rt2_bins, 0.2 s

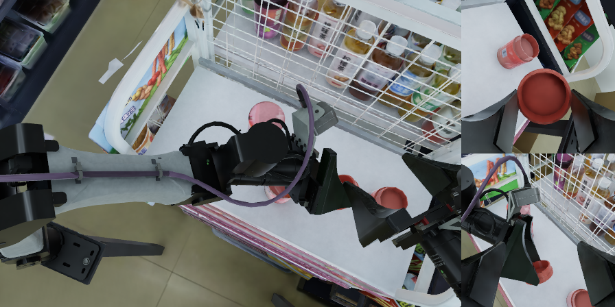R 275 -176 303, 67 72 -18, 73 -69 -1, 86. L 276 -160 165, 38 -89 -26, -51 -44 74, 60. Camera 114 -30 732, 26 10 -96, 36 -93 0

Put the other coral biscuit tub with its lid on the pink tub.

0 117 133 119 150 113 125 0 147 144 160 110 153 118 197
